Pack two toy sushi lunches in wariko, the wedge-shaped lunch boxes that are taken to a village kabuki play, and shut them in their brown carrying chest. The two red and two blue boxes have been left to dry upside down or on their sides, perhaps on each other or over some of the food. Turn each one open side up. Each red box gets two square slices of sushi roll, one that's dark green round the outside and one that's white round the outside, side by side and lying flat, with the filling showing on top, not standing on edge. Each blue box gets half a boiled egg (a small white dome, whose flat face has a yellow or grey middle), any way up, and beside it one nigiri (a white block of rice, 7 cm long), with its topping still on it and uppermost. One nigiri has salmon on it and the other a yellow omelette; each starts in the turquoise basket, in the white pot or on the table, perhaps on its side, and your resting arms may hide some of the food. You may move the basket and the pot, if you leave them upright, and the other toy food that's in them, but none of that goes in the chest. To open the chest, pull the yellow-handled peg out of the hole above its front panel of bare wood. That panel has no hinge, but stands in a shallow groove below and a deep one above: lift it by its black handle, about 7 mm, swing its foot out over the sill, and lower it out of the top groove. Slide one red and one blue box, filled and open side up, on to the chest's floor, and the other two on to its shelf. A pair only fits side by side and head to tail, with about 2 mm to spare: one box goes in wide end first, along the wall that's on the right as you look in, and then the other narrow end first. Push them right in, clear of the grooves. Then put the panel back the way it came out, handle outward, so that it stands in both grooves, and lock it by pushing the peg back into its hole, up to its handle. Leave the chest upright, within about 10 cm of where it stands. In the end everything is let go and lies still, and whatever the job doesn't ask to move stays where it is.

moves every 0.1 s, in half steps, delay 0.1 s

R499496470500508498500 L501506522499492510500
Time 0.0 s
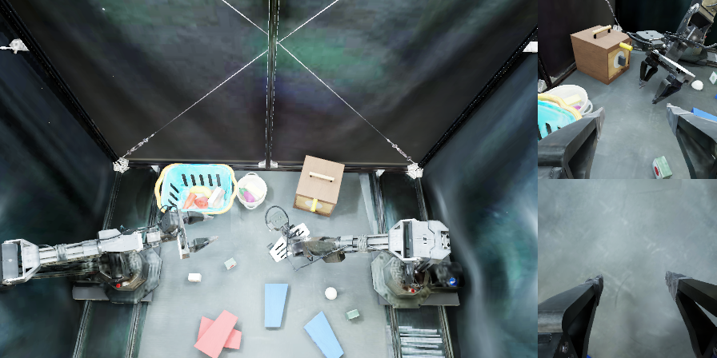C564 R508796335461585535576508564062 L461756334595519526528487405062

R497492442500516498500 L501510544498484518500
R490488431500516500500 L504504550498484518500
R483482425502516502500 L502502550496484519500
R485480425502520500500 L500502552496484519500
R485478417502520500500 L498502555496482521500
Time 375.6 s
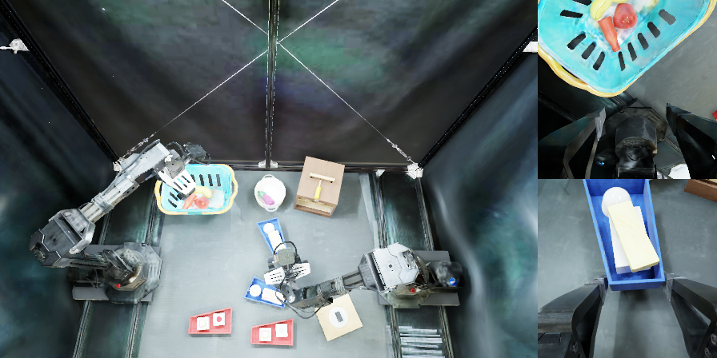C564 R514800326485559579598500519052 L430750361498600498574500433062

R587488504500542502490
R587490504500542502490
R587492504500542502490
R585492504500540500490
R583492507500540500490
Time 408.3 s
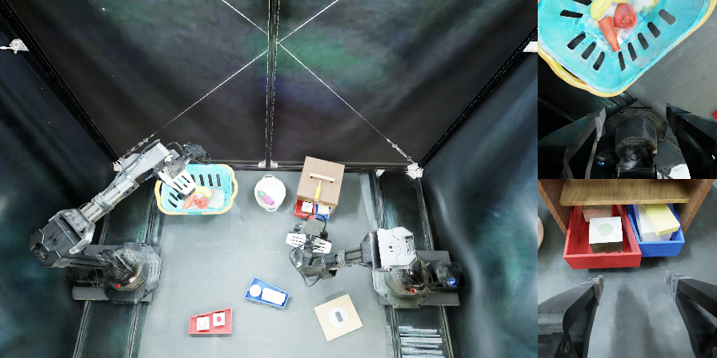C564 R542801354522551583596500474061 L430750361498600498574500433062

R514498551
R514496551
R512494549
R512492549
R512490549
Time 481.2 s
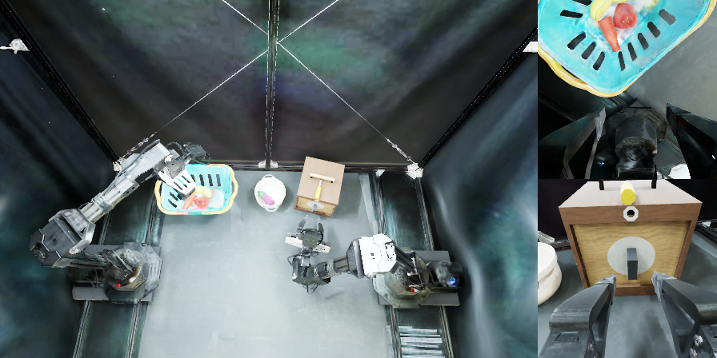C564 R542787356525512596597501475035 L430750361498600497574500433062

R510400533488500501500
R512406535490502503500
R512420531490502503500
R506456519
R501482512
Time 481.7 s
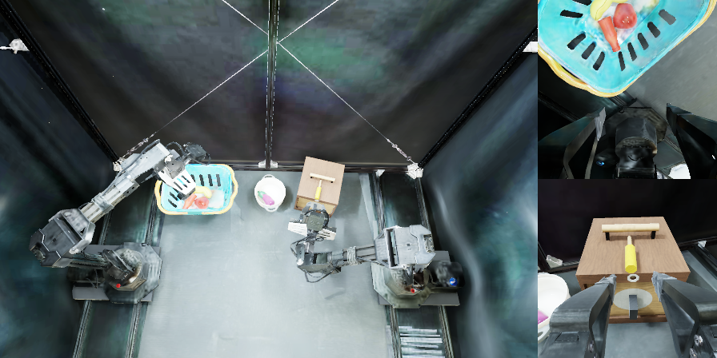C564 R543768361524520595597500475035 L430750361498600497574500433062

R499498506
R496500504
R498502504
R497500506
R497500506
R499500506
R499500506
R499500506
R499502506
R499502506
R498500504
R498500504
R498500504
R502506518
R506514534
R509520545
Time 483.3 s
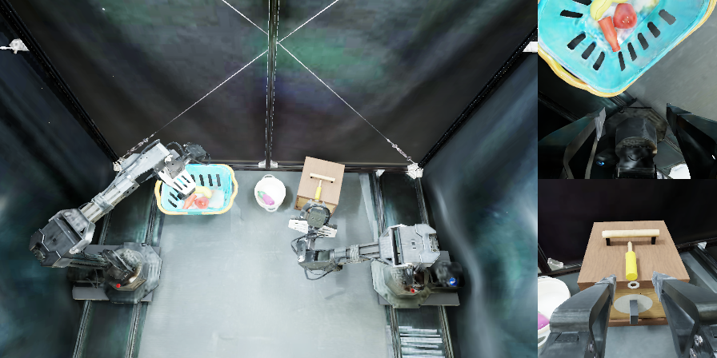C564 R543767363524522595597501475035 L430750361498600497574500433062

R513526547
R515536545501502494500
R515544545501502492500
R512534531499502492500
R510522517
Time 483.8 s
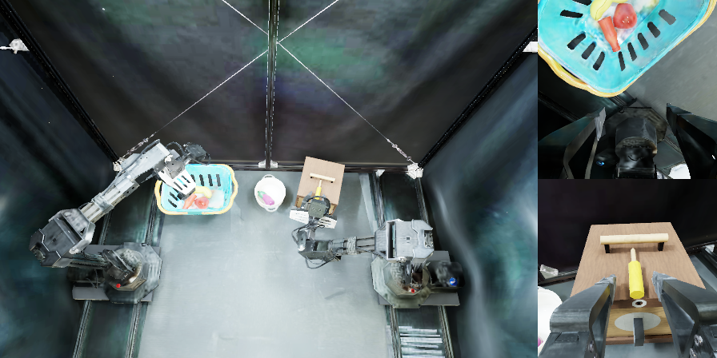C564 R545771372525521594597501474035 L430750361498600497574500433062

R507510505500500498500
R504504502502500500500
R502502502
R502502502
R502504502
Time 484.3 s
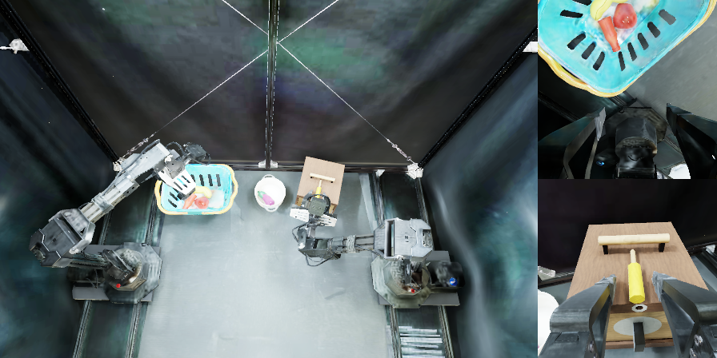C564 R546772373526521594596501474035 L430750361498600497574500433062

R502504502
R504506502
R504504502
R504504502
R504504502
R504504502
R504504502
R502504502
R502504502
R502504502
R502504502498500498465
R502504502498500498464
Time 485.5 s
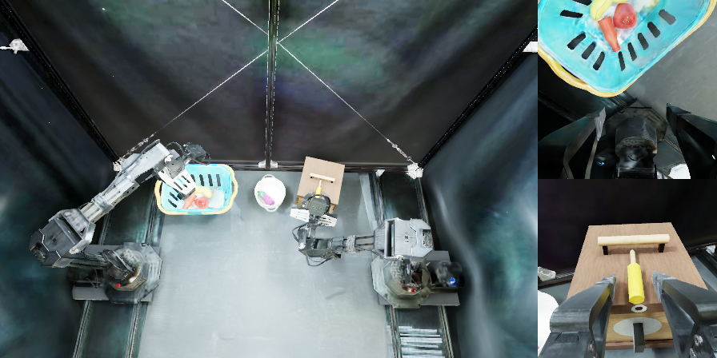C564 R546772373525521595597501474029 L430750361498600497574500433062

R502504502500500500478
R502504500500500500488
R502504502500502498488
R502502502500502498488
R502478496
R499452492
R490454463
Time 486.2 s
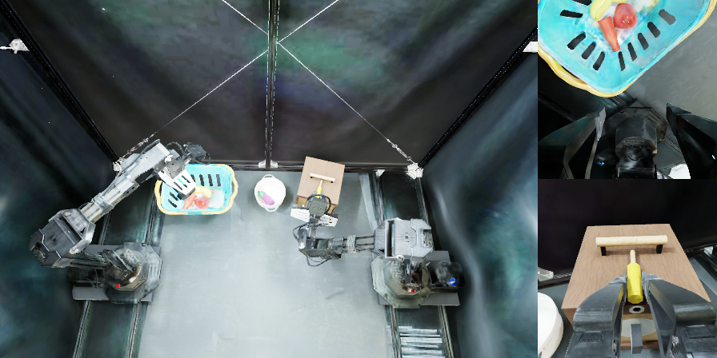C564 R547771373526520594596500473013 L430750361498600497574500433062

R478472434
R470490413500496504490
R469500407498494502490
R472508411
R474516416
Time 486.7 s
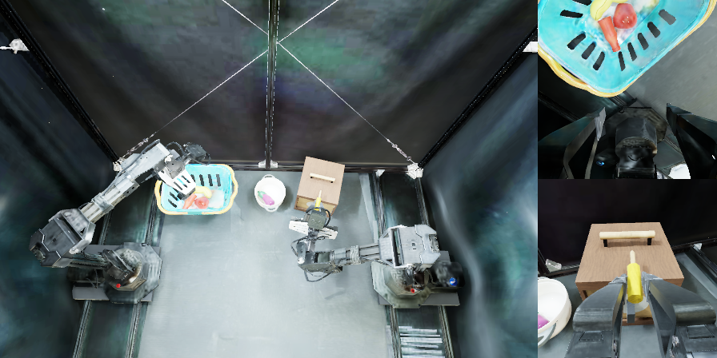C564 R544766359526520595597500474013 L430750361498600497574500433062

R479534436
R483550456
R492548487
R499536508
R503522524
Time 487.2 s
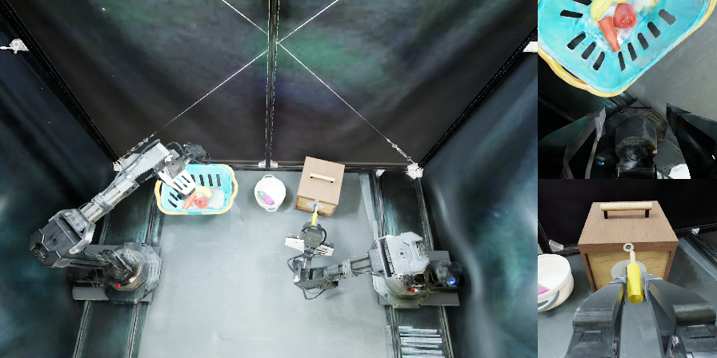C564 R541773349525521595597501474013 L430750361498600497574500433062

R508516535
R507510527
R504508514
R500506502
R500506500
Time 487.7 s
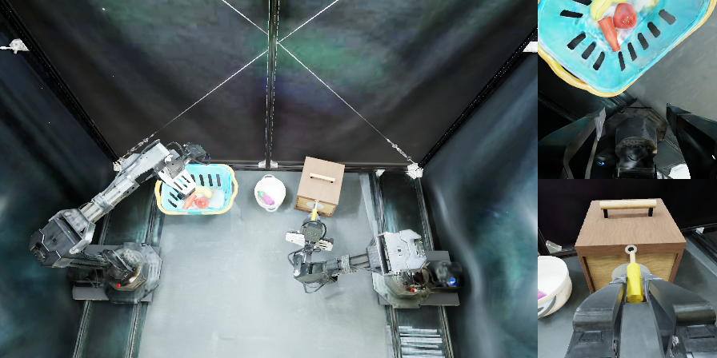C564 R541775354525521595597501474013 L430750361498600497574500433062

R500506498
R500506500
R500506500
R500506500
R502506500
R500504500
R500504498
R500504498
hold
R500504502
R500504502
R500504504
R503502506
R503502506
R503502508
R503502508
R503502508
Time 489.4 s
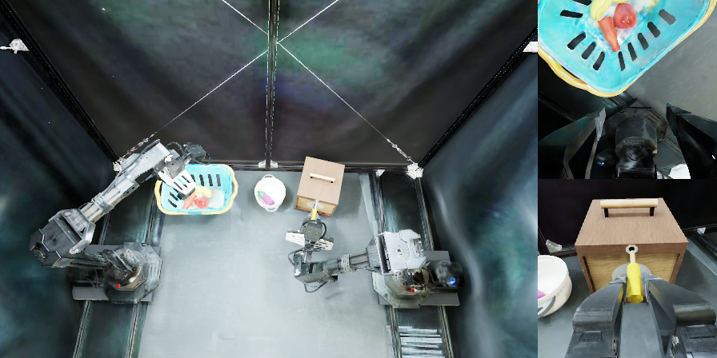C564 R541776355525521595597501475013 L430750361498600497574500433062

R503502506
R501502508
R501500506
R501502508
R503502506
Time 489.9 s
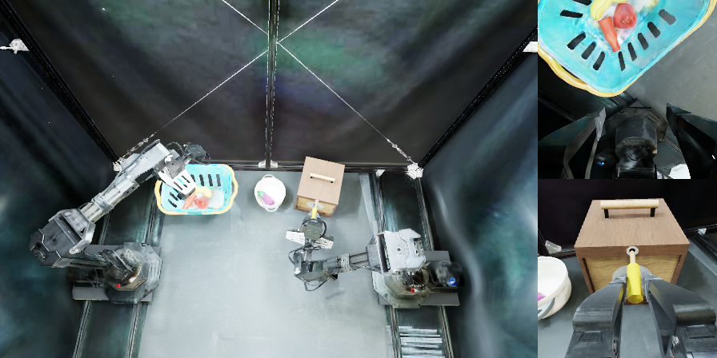C564 R542776356525521595597501475013 L430750361498600497574500433062

R502502504
R502502504
R502502504
hold
R502502504
hold
R502502504
hold
R502500504
R502500504
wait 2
R503500506500500500509
R503502508
R505500509
R503498510
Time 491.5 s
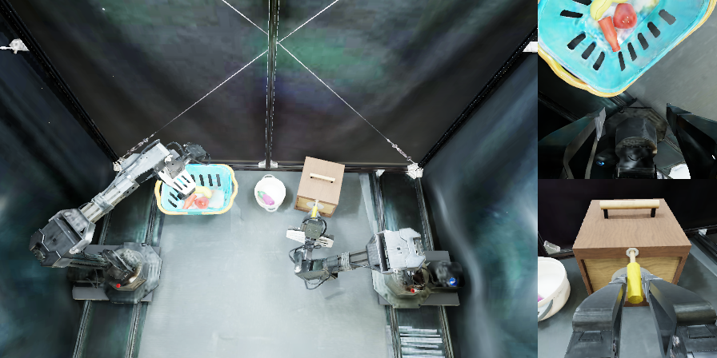C564 R542776357525521595597500475013 L430750361498600497574500433062

R501498508
R501496510
R503496512
R503494512
R504494514
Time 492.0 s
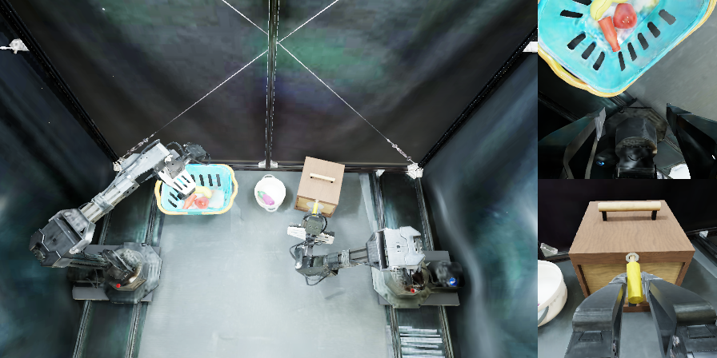C564 R543777360525521595597500475013 L430750361498600497574500433062

R504494518
R507492523
R509492525
R511492527
R511494527
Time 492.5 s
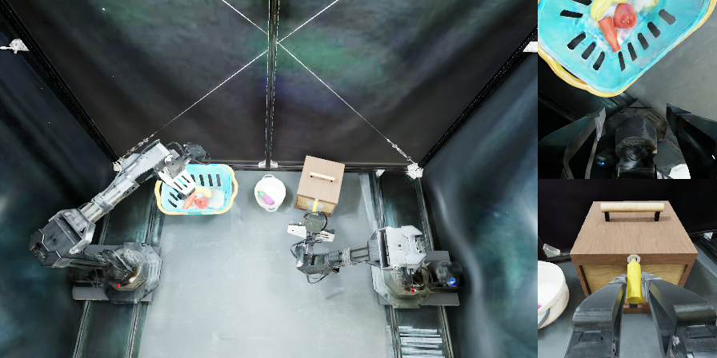C564 R543777362523521595597500477013 L430750361498600497574500433062

R511494523
R510494515
R507494507
R505494506
R505494506
R505494506
R505494506
R505494506
R505494506
R505494506
R504496504
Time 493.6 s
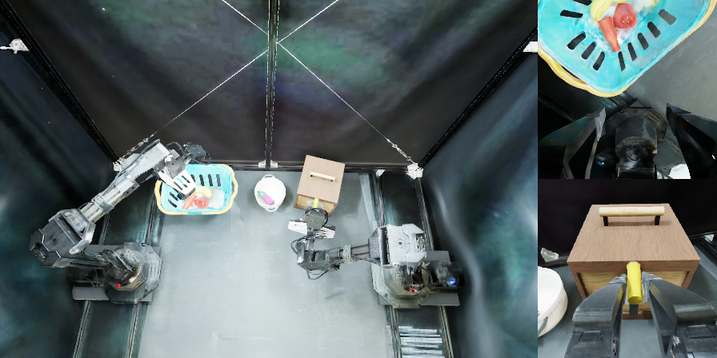C564 R544776364523521595597501476013 L430750361498600497574500433062

R504498504
R502498502
R502498502
R502496502
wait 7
R500498500502500500527
R500498500502500500527
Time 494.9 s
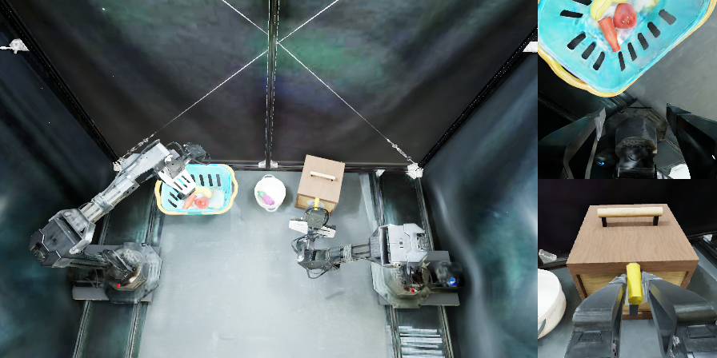C564 R545776365525521595597501475018 L430750361498600497574500433062

R495502494500498500517
R486504485
R486504483
R486504483
R486504483
R480504464
R476504444
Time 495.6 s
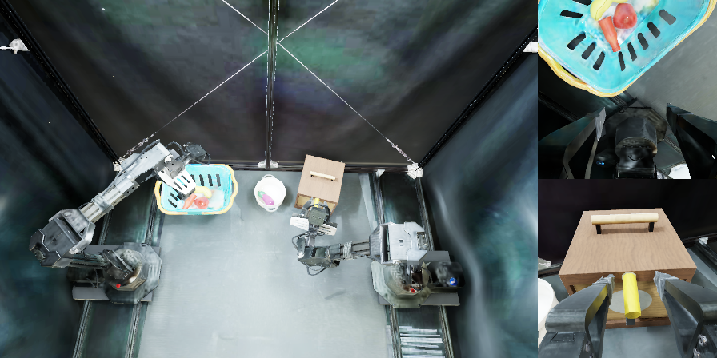C564 R546775367527520594596500472039 L430750361498600497574500433062

R470504433
R471504437
R474506447
R479508460
R480508464
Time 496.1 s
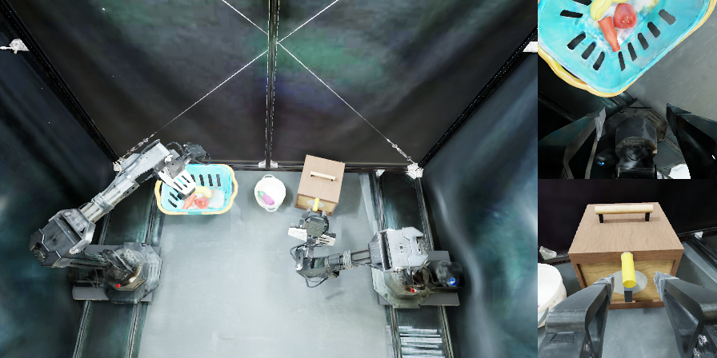C564 R544775357526520594596500473039 L430750361498600497574500433062

R480510468
R480508466
R480508468
R480508468
R480508468
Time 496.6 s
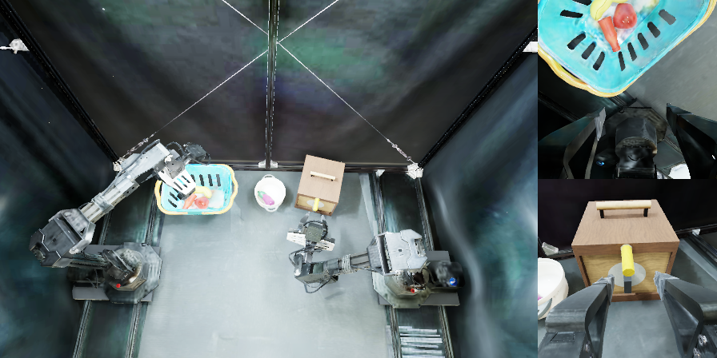C564 R543775353527520594596500473039 L430750361498600497574500433062

R482510470
R483508476
R486510481
R486508483
R486510483
